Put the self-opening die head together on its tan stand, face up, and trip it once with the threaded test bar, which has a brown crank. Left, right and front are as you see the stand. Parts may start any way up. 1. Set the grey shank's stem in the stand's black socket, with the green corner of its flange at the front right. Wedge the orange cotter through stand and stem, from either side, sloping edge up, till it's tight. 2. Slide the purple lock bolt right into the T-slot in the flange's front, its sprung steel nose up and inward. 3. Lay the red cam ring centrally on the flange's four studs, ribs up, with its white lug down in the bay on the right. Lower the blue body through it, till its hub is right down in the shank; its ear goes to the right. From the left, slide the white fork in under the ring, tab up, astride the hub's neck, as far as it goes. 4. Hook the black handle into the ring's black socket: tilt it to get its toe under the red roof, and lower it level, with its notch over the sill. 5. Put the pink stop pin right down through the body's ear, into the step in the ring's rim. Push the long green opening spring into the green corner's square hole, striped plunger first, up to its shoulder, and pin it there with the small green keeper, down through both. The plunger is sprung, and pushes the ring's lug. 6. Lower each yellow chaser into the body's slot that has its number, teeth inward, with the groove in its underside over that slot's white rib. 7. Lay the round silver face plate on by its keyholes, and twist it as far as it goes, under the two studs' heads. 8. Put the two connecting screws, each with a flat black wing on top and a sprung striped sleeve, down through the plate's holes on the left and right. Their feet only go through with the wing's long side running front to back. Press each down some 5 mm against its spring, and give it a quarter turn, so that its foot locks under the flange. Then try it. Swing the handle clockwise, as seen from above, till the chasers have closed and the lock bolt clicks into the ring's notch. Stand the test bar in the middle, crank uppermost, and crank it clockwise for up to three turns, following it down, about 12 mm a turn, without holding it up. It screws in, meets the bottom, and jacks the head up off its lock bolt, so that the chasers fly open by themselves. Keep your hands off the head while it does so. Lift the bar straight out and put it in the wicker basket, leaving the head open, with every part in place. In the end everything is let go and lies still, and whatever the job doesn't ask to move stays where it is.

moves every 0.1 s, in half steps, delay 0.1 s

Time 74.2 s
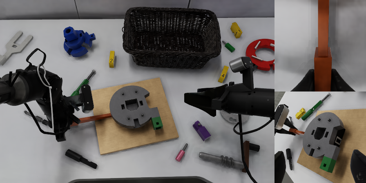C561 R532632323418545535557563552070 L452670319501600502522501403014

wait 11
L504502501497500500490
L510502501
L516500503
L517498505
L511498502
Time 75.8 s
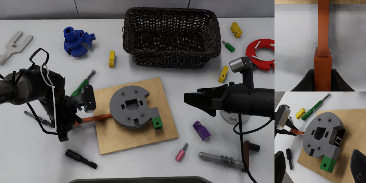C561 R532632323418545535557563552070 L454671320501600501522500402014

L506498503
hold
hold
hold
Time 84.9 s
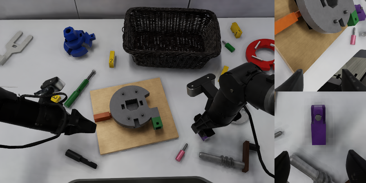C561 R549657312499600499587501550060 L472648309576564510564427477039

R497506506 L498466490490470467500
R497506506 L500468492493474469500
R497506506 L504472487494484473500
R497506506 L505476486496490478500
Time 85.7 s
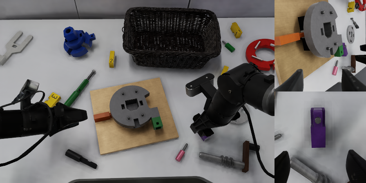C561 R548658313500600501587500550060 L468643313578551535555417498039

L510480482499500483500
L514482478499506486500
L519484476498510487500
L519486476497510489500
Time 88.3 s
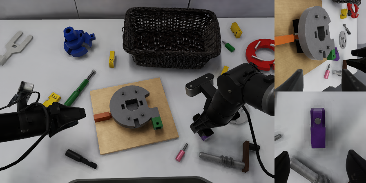C561 R548658313500600501587500550055 L468641313580547538551414500039

R501544499497500500476 L509496487498506496500
R501542499497500500488 L509496487498506496500
R503542497 L508496488498506496500
R503538497 L506496487498506496500
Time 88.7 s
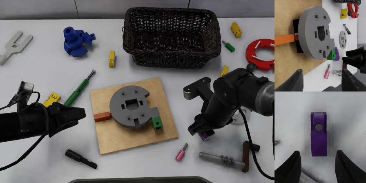C561 R548664313500600500586500550037 L468641313580547538550414500039

R504538496 L508498488498506496500
R506530497 L507498490498504496500
R507526495 L507498490
R506522497 L507498490
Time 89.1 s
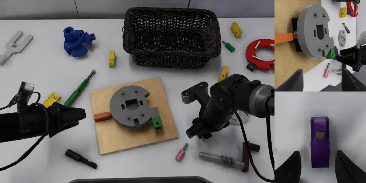C561 R547669313500600500586500550037 L468640313581546537550413499039

R507522495 L507498490
R507516495 L505498491
R507516495 L505498491
R507518495 L504498493
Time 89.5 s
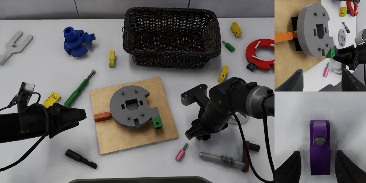C561 R547671313499600500587500550037 L469640312581546537550413499039

R507518495 L505498494
R507512495 L504498496
R507508495 L504498496
R508504494 L503498494
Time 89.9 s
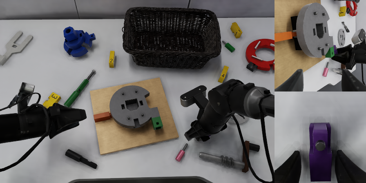C561 R547673313499600500587500550037 L469640312581546536550413499039

R508504494 L503498494
R508504494 L504498496
R507504495 L504498496
R507504495 L504498496
R507504495 L503498494
R507504495 L503498494
R507502495 L504498496
R505502494 L503500497
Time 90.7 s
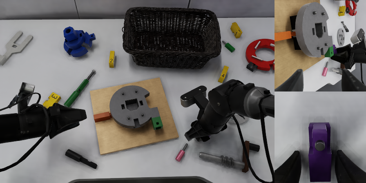C561 R548673313500600500587500550037 L469640312581546536549413499039

R504502496 L501500496
R503502497 L501500496
L501500496
L501500496
L501500496
L503500497
L503500497
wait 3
R500498500500502500463 L498490490507504504500
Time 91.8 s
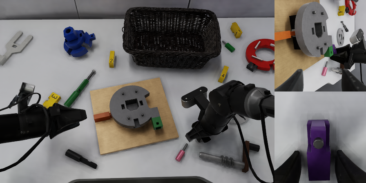C561 R548673313500600499587500550037 L469640312582545536549413499039

R500498500500502500462 L494478486513504506500
R501486499499502499477 L488464478525506514500
R500472497499500499481 L483454471532506518500
R491446498500502500481 L481454467535504524500
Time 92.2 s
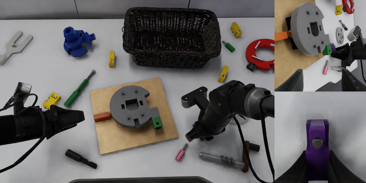C561 R548673312500600499587500550019 L468635309580546539554417487039

R480420504503504503481 L480458466534504525500
R459412509507508507490 L482472473527502521500
R442416507510512509490 L483482480521500519500
R432422503512514511490 L486486482516498515500
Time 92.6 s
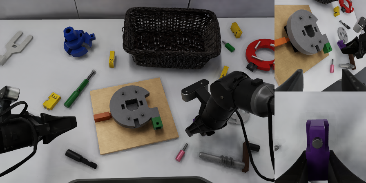C561 R543661314499600503588500548019 L465629304575548545563428471039

R448442501509512508490 L490490491510498509500
R442446496508512510490 L490494493509498508500
R436446491506514511490 L491494495507498507500
R423438487508516515490 L493494493509498508500
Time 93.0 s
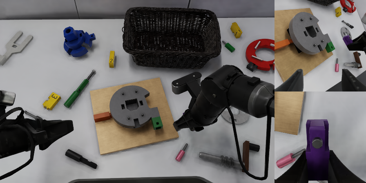C561 R536655313496600506590501543019 L464628302573548548566432467039

R439448490505512512490 L493494496507498507500
R437462481502514510490 L494496497503496503500
R429474468496516507490 L496498502
R417482458493518505490 L496500502
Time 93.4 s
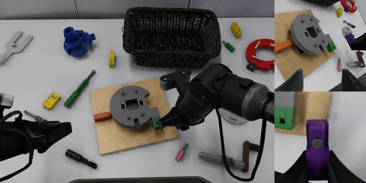C561 R524650310491599509593505537019 L463627301572549549567435465039

R439488469494514503490 L497500503
R446504465491512498490 L497498503
R447520457488512495490 L497498503
R445526453487514494490 L496498504
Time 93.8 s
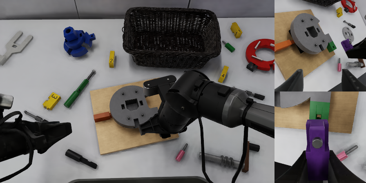C561 R516651305493600506595505531019 L463627301572549549567434466039

R448528453490514493490 L496498504
R455526460490512493490 L496498504
R460522467493512493490 L497498503
R472510477494508497490 L497498503
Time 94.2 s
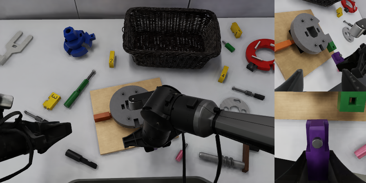C561 R509658299499600501597501526019 L463627301572549549567434466039

R475506491496506499490 L496498504
R479506502 L496498504
R479506505499504501490 L497498503
R483504504 L497498503
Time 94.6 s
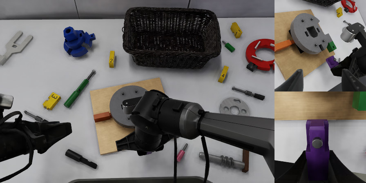C561 R507661299500600500597500524019 L463627301572549549567434466039

R485500508 L497498503
R486498512 L496498504
R485498514 L496498504
R485500516 L497498503
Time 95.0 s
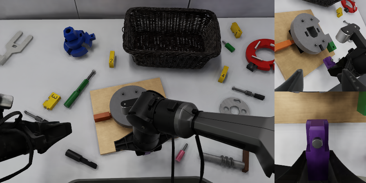C561 R507662299501600499597499524019 L463627301572549549567434466039

R487498515 L497498503
R488494511 L497498503
R488492505 L496498504
R488490505 L496498504
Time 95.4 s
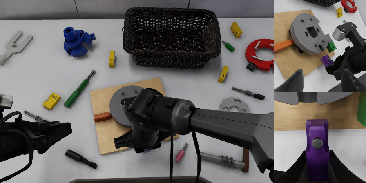C561 R506663301502600499597499524019 L463627301572548549567434466039

R487490502 L497500503
R487490502 L497500503
R489490503 L497500503
R489490503 L497500503
R487490502 L497500503
R489490503 L497500503
R489490503 L497500503
R489490503
R489490503
R489490503
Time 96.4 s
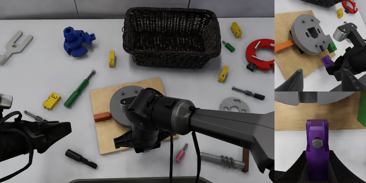C561 R506663301501600499597499524020 L463627301572549550568435466039

R490492502
R494494500
hold
hold
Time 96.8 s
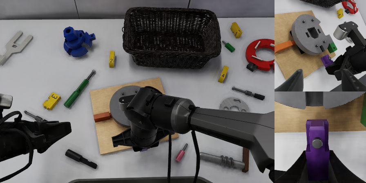C561 R505662301500600500597501523020 L463627301572549550568435466039

hold
R500498503
R499496507
R499496510501500499490
R501498511
R501500511
R502500513
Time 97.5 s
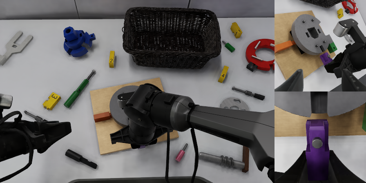C561 R503661303498600501597502523020 L463627301572549550568435466039

R504500514
R504500514
R503502511
R503502508
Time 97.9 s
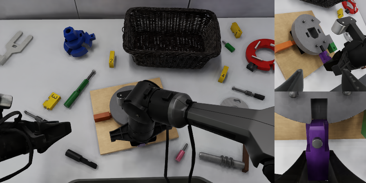C561 R504661304500600499597500523020 L463627301572549550568435466039

R503500508
R503500506
R502500504
R502500504
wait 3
R499500510
R498498517
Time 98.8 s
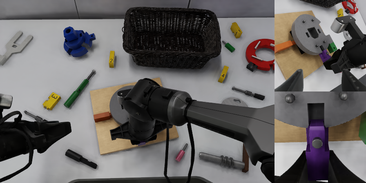C561 R504661305500600499597501523020 L463627301572549550568435466039

R498498517
R498498514
R498498514
R498498514
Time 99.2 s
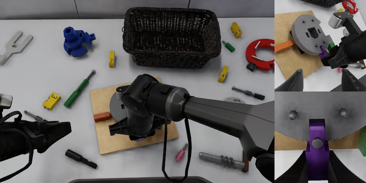C561 R503662308499600500597501522020 L463627301572549550568435466039

R498498514501496499490
R499498510
R500498508
R500500508
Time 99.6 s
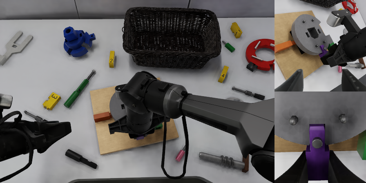C561 R503661309500600499597500524020 L463627301572549550568435466039

R500498508
R499498507
R499498507
R499500507
R499500507
R499498507
R499498507
R499500507
R499500507
R499500507
R499498507501500501527
R499498507501500501527
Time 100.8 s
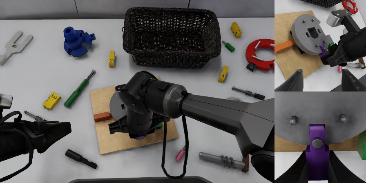C561 R503661309500600499597500524024 L463627301572549550568435466039

R499500507501500501521
hold
R501504496
R500504494
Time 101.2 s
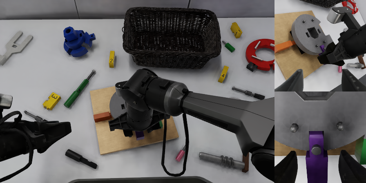C561 R503661311499600500597501524045 L463627301572549550568435466039

R500504494
R500490494
R500478494
R507458501500504497500
R514444505500506497500
R531446528506514497500
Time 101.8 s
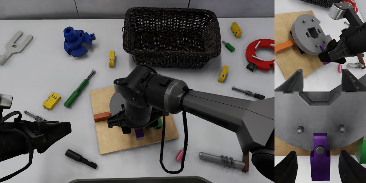C561 R502655313499600502597501523045 L463627301572549550568435466039

R543458547508522497500
R551470560510528495500
R556478564510528495500
R556482564511528497500
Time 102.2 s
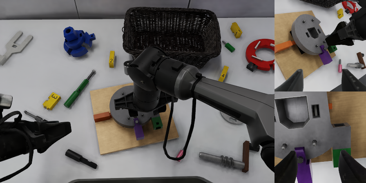C561 R508651323500600508599499512045 L463627301572549550568435466039

R557484565513528498500
R542488546508522500500
R543486545508522500500
R549484547510522498500
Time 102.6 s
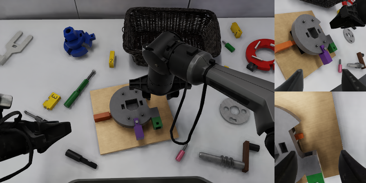C561 R518650334504599513600496497045 L463627301572549550568435466039

R555484555513526498500
R545486543510520498500
R546486542511520499500
R553486543511522499500
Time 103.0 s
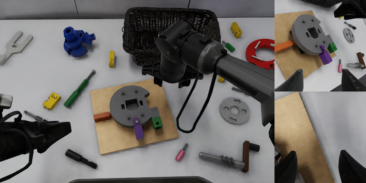C561 R525648341507598518599495487045 L463627301572549550568435466039

R561484549513526498500
R547484537510522498500
R550484537511520499500
R556484537510522498500
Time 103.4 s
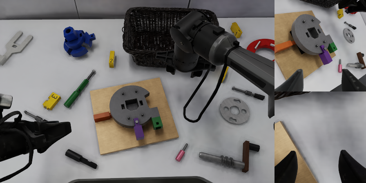C561 R534646349511597523597495475045 L463627301572549550568435466039

R567484542513524498500
R554486533510520498500
R557486530510520498500
R561484531510522498500
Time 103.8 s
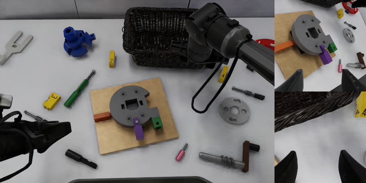C561 R545645356516595526593495462045 L463627301572549550568435466039

R568482535513526498500
R554484527510520498500
R558486525511520497500
R564488525510520495500
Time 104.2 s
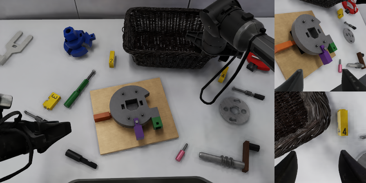C561 R555643360521593529588495453045 L463627301572549550568435466039

R574488529511524497500
R559490521508520497500
R560496520508520497500
R566500519507520495500
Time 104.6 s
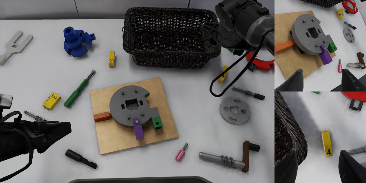C561 R567641365527591532581496442045 L463627301572549550568435466039

R576500520508522494500
R559502515507518495500
R562506512505518494500
R567510512505520494500
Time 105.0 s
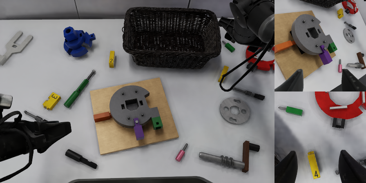C561 R577641368533589532575495434045 L463627301572549550568435466039

R577514513504522493500
R561512510504518496500
R558522507501516496500
R560534503500516494500
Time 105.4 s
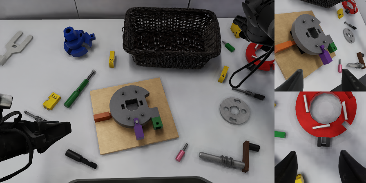C561 R589642370539587530568494427045 L463627301572549550568435466039

R562540502497518494500
R545532501498514496500
R538532497497510497500
R532528497497508497500
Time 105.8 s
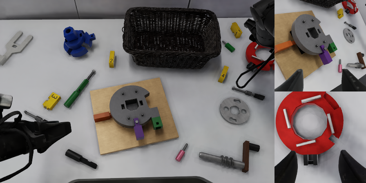C561 R599648371544586526562491422045 L463627301572549550568435466039

R531530496497508497500
R528532493496508496500
R518524495497506497500
R512522492496506499500
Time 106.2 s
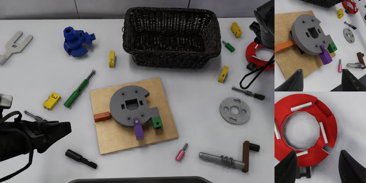C561 R603651371547585523559489420045 L463627301572549550568435466039

R510520492
R511520491
R512518492497504500500
R512518492499506499500
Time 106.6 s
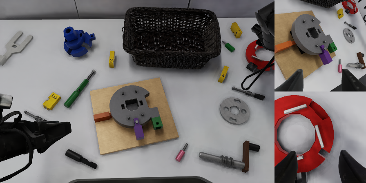C561 R606653370547585522558489419045 L463627301572549550568435466039

R511520491496506499500
R505518491
R501514493
R498508493
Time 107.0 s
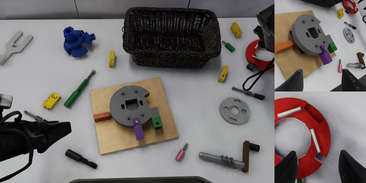C561 R607655370548585520557487418045 L463627301572549550568435466039

R497506494
R497504494
R497504494
R497506494
R497506494
R497504494
R497504494
R497504494
R497504494
R497504494
R510524498497498500500
R520540502496496502500
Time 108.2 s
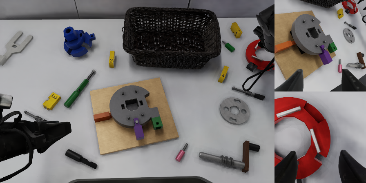C561 R607655370548585520556487418045 L463627301572549550568435466039

R520540502496496502500
R520540502496496502500
R517538502497494500500
R517536502497494500500
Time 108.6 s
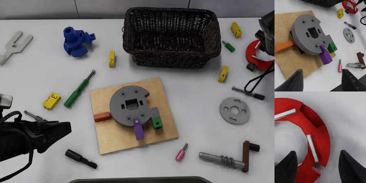C561 R611661371547586520557487419045 L463627301572549550568435466039

R513530501
R511526499
R508522500
R507522501
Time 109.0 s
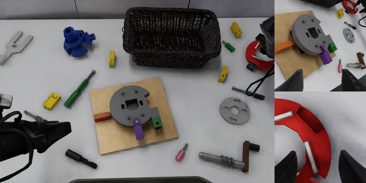C561 R613665372547586520558487419045 L463627301572549550568435466039

R506518500
R506518500
R507516501
R506514503
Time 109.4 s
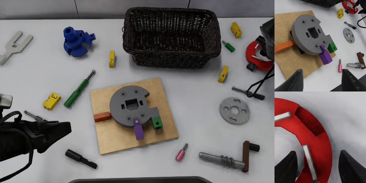C561 R614667372547586520558487420045 L463627301572549550568435466039

R504510501
R501506501
hold
hold
